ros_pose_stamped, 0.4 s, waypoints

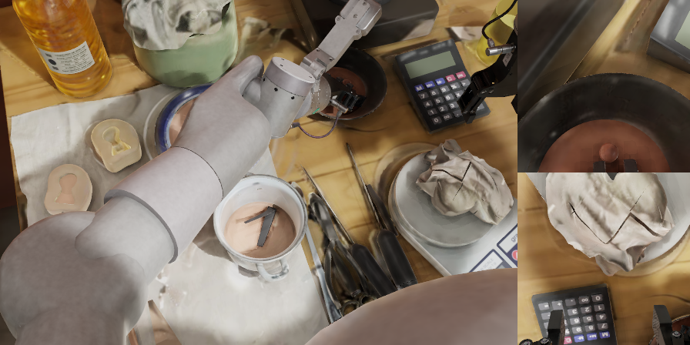R 404 -326 198, -6 0 -100, 4 100 0, 59. L 581 -206 33, 44 -56 -71, -79 -61 -1, 12. Camera 102 55 810, 42 -11 -90, -25 -97 0
right_pose: {position: {x: 0.4037, y: -0.3256, z: 0.1983}, orientation: {x: -0.021, y: -0.999, z: 0.001, w: 0.029}}
right_gripper: {position: 0.0593}
left_pose: {position: {x: 0.5809, y: -0.2064, z: 0.0325}, orientation: {x: 0.827, y: -0.412, z: 0.345, w: 0.164}}
left_gripper: {position: 0.0117}

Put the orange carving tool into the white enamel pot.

right_pose: {position: {x: 0.4038, y: -0.3256, z: 0.1983}, orientation: {x: -0.025, y: -0.999, z: -0.002, w: 0.026}}
right_gripper: {position: 0.0596}
left_pose: {position: {x: 0.5828, y: -0.2073, z: 0.0348}, orientation: {x: 0.829, y: -0.408, z: 0.345, w: 0.167}}
left_gripper: {position: 0.0238}
